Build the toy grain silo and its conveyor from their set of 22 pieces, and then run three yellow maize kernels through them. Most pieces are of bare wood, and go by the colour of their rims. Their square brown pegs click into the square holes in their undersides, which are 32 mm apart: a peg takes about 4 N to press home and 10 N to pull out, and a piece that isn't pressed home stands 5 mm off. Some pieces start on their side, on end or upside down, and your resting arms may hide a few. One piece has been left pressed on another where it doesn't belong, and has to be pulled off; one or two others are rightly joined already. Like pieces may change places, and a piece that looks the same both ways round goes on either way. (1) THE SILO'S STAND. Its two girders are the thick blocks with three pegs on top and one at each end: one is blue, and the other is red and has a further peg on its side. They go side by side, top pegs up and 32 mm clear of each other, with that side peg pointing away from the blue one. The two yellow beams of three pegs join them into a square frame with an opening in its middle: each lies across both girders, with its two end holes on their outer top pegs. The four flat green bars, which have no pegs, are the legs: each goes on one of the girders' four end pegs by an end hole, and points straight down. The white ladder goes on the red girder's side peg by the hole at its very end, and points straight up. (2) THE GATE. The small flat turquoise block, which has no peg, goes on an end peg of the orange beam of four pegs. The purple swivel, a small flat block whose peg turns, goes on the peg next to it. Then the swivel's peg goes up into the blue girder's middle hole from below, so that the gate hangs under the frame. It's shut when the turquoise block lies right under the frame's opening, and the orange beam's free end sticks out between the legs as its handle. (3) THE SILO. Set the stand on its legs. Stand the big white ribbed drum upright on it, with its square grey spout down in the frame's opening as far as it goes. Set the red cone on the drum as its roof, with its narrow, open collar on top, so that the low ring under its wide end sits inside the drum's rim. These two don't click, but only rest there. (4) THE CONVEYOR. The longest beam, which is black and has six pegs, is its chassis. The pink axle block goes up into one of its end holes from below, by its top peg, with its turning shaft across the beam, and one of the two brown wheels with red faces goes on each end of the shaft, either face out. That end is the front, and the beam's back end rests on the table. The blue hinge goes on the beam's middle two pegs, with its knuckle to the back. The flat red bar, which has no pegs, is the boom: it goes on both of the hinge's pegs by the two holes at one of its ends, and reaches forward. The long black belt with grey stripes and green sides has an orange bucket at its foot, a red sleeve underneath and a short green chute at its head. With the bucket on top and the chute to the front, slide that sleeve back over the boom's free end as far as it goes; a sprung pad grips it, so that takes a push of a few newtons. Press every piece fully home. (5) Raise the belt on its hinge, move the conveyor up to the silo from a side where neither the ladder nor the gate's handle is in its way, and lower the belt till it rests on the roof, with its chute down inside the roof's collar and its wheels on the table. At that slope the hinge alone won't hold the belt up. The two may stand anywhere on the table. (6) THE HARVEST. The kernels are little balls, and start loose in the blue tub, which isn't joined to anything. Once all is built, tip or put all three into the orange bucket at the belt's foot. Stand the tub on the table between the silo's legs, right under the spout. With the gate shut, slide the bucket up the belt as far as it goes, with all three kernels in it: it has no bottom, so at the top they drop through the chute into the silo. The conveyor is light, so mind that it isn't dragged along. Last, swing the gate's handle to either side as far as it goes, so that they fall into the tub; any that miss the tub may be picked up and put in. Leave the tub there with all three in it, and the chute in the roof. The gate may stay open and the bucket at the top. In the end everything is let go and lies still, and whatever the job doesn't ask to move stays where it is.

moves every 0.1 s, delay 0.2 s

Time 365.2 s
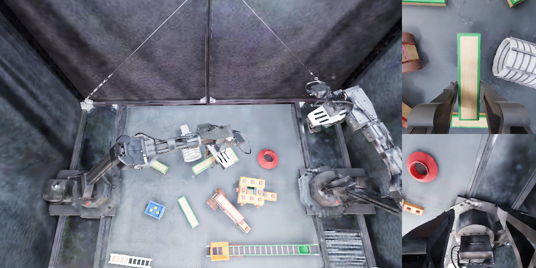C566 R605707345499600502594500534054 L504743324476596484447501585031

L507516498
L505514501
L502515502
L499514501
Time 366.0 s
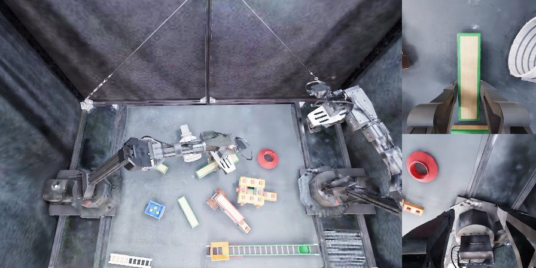C566 R605707345499600502594500534054 L507757324477596486449501586031

L499505501
L499506501
L499506501
L498503501
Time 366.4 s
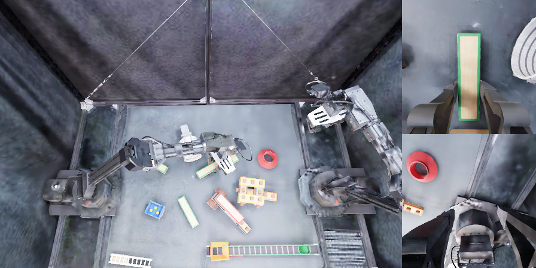C566 R605707345499600502594500534054 L507760324477596486449501586031

hold
L499499501
hold
L499499501
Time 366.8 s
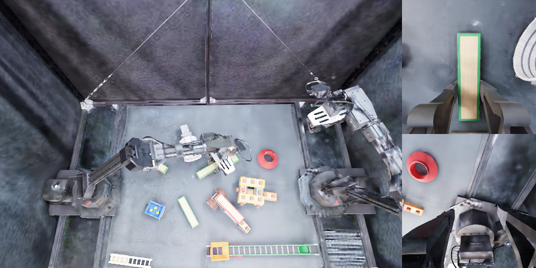C566 R605707345499600502594500534054 L507761324477596486449501586031

L498500501
L499499501
L499499501
L499499501500500500526
L498500501499500500526
L501498502500500499522
L503496502500500499505
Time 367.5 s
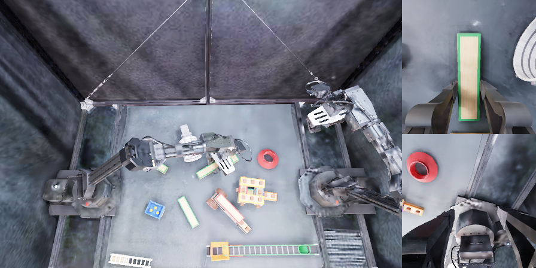C566 R605707345499600502594500534054 L507761324478596486449501586042

L505479505
L509463507
L499452495500502500500
L485451483500504501500
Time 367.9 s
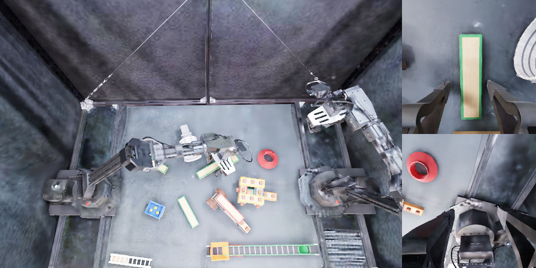C566 R605707345499600502594500534054 L508758323477596486450501587056

L478455475500505500500
L476461469500506500500
L474469469500506501500
L480477479500504500500
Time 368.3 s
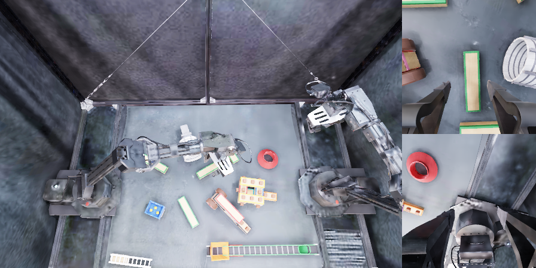C566 R605707345499600502594500534054 L502746318473595486453500588056

L481480478500504500500
L478483476500505500500
L474483471499506500500
L481485476499504500500
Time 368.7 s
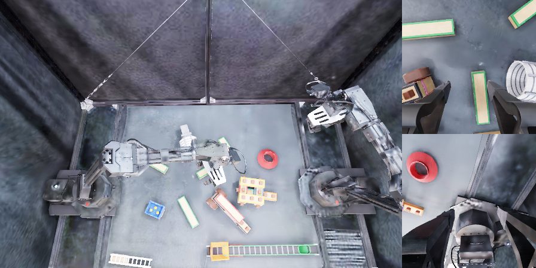C566 R605707345499600502594500534054 L495741309470594487459499591056

L481488476500504500500
L477490474500505501500
L473490471500505501500
L480491476500504501500
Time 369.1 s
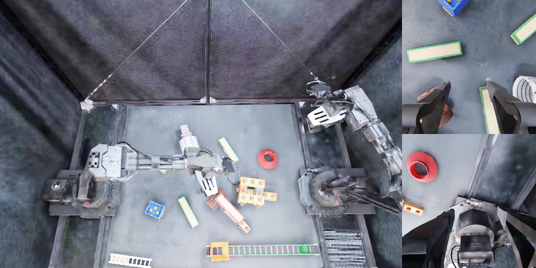C566 R605707345499600502594500534054 L487738301467594489465499594056

L480493476499503501500
L477494474499504501500
L473494470499505501500
L480496475500504501500
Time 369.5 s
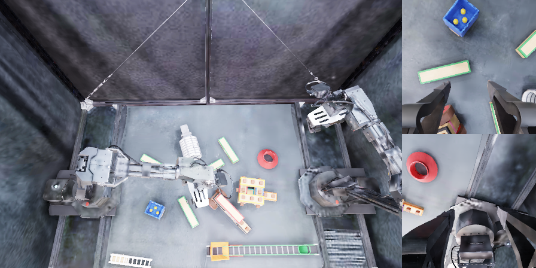C566 R605707345499600502594500534054 L479737292464593491472498596056

L480495476500503501500
L477496474499503501500
L473496470499505501500
L479496476499504501500
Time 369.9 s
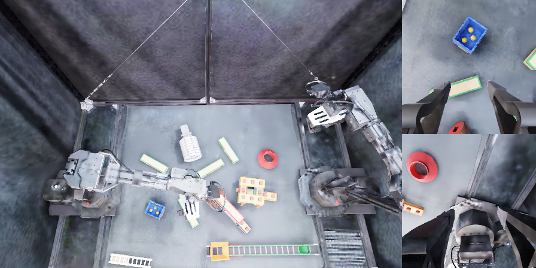C566 R605707345499600502594500534054 L472737283461592493478498597056

L479496476500504501500
L476497474500504502500
L473496469499505502500
L479496476499504502500
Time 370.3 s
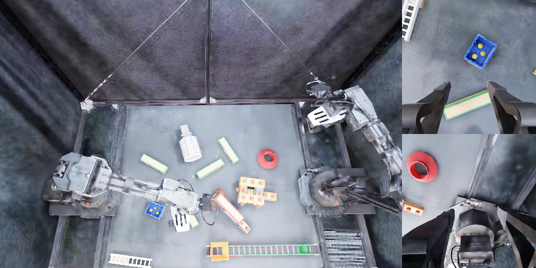C566 R605707345499600502594500534054 L464737274459591495484498599056

L479498477500503502500
L477498475500503502500
L472498469499505502500
L478498476499504502500
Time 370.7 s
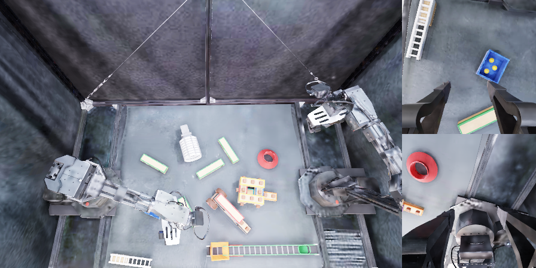C566 R605707345499600502594500534054 L456737265456590497490498599056

L479499477499504502500
L477501475500503502500
L472502470500504502500
L478500476500504502500
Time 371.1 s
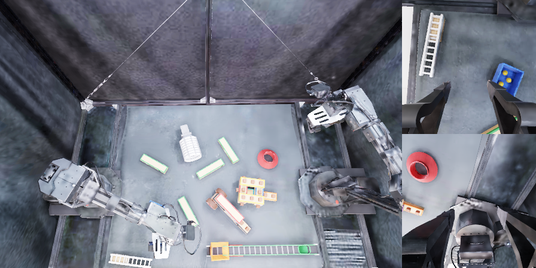C566 R605707345499600502594500534054 L449737256454589499496499600056

L479502477499504502500
L478504475499503502500
L475506473500504503500
L478506477500504503500
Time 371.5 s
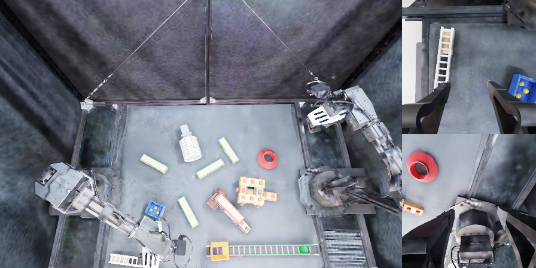C566 R605707345499600502594500534054 L441738247453588501503500600056

L482509483500502503500
L484510487501501502500
L486511490
L487510491501501502500
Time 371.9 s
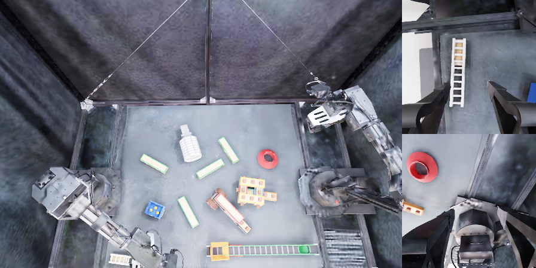C566 R605707345499600502594500534054 L435739240452587503508501600056

L489508493501501503500
L491506494
L492506495
L492507494
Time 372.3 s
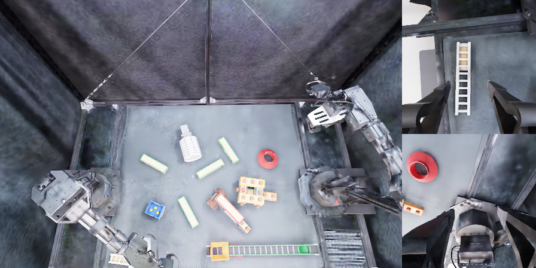C566 R605707345499600502594500534054 L431742237451587504510501599056

L491507495501500502500
L492506496
L495504497
L497503499
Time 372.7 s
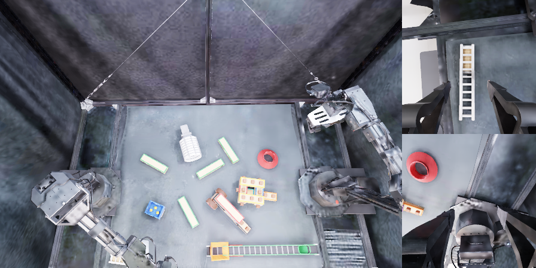C566 R605707345499600502594500534054 L429743235451587504511502599056

L497502500
L498502500
L498502500
L498502500
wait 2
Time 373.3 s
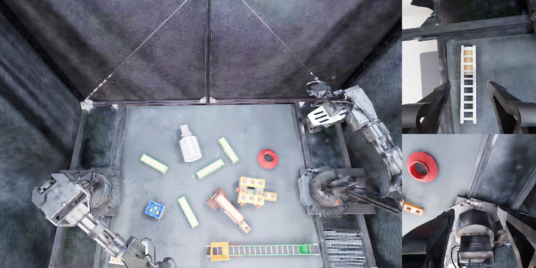C566 R605707345499600502594500534054 L428744234450587504511502599056

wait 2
L491512502501500501500
L484524505
L485523504501500501500
L486522503
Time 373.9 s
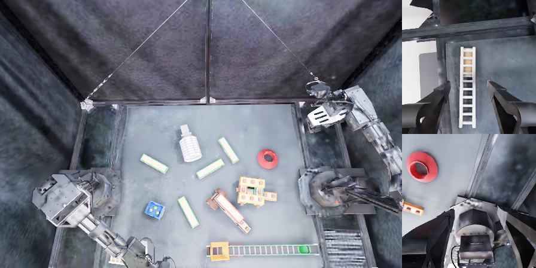C566 R605707345499600502594500534054 L426747235449586505510501599056

L488520502
L489520502
L492514501
L494511501
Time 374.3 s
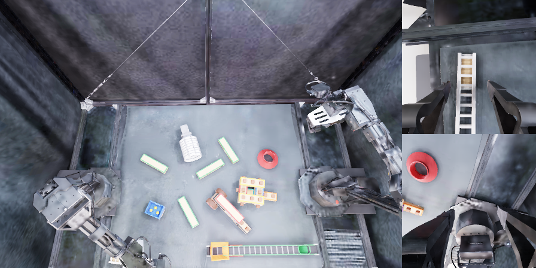C566 R605707345499600502594500534054 L421754236448585505509499600056

L494510501
L495510501
L495509501
L495508501
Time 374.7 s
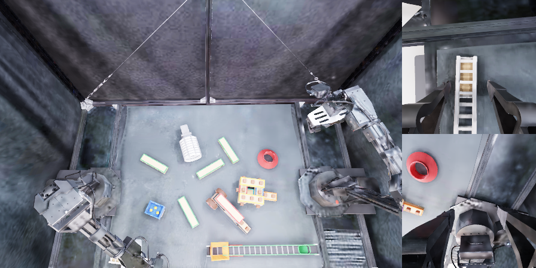C566 R605707345499600502594500534054 L419758236448585505509499600056

L497506501
L500502499
L503499497499501499500
L503499496
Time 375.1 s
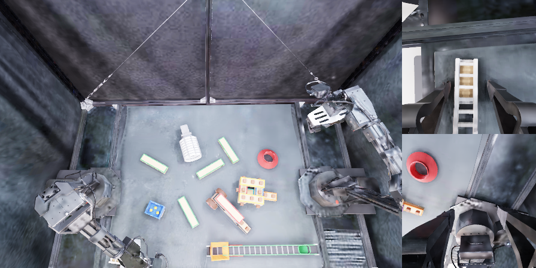C566 R605707345499600502594500534054 L418760236448585505509499600056

L503499496
L503499496
L503499496
L503499497
L503499497
L503499497
L501500498
hold
L501500500499500500460
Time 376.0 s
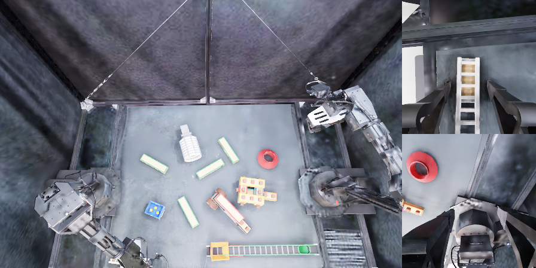C566 R605707345499600502594500534054 L418760235449586505510500600056

L501500500499500500460
L501500500500500500460
L500500500500500500470
L500500500500500500470
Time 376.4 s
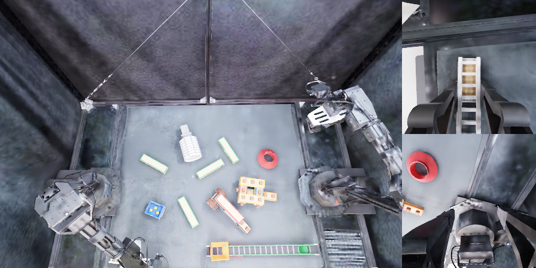C566 R605707345499600502594500534054 L418760235449586505510501599031

L501500500500500500470
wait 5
R486501496 L501486501
R472502491499501499500 L504471503500501500490
R463502487498500498500 L505462504
R462503486497499498500 L511459507500503499490
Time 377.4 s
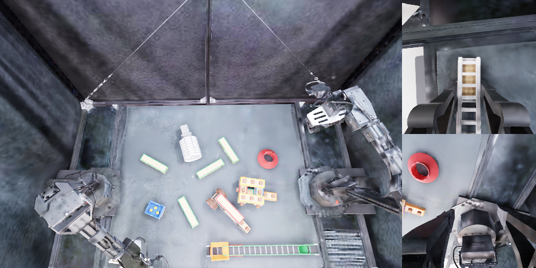C566 R604707345499600502595500533054 L418760235449586505511500599031

R463501488 L516460510501504499490
R463501488498500498500 L519459512501505500490
R473500492 L514470509500504500490
R473500491499500499500 L515469510500504500490
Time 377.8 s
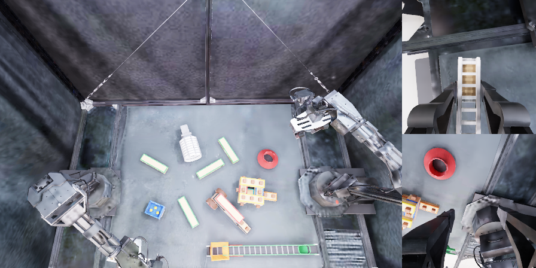C566 R590709339502600498595499532054 L422746238448585509516499599031

R470500490499501499500 L516466511501505500490
R464500488499501499500 L520460513501506499490
R473499490 L515471510500505499490
R473499491499500499500 L518474513500506500490
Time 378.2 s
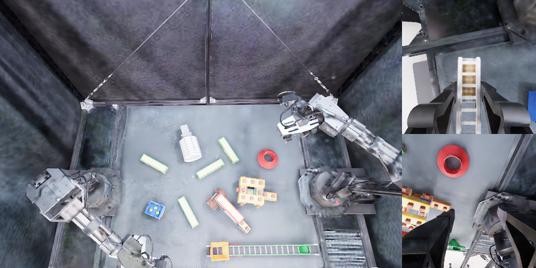C566 R580709335504600496595498531054 L427736241448584514522497597031

R470499490 L524475517501508500490
R464500487498500499500 L530473521502510500490
R473499490 L522481516502507500490
R473499491499500499500 L524487517502507501490
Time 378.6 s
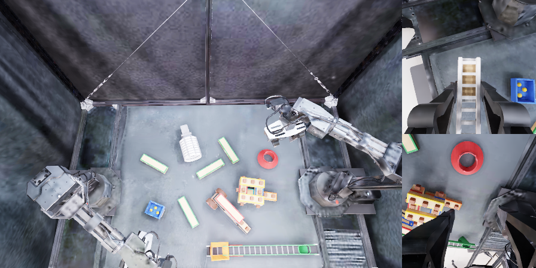C566 R570710332506600494595496530054 L433727246450584520532497595031

R470499489499501499500 L528490520503510501490
R464499486498501499500 L534490525504511501490
R473499488 L526492519503507500490
R474498490499500499500 L526495520503508501490
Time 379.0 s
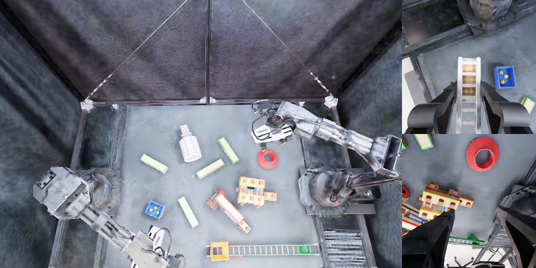C566 R559711328508599491596495529054 L442722253452583528544495590031

R470498489499501499500 L530497521503510501490
R465499486 L535498525503512501490
R474497489 L526498519503508500490
R474498490499500500500 L526497520503508500490
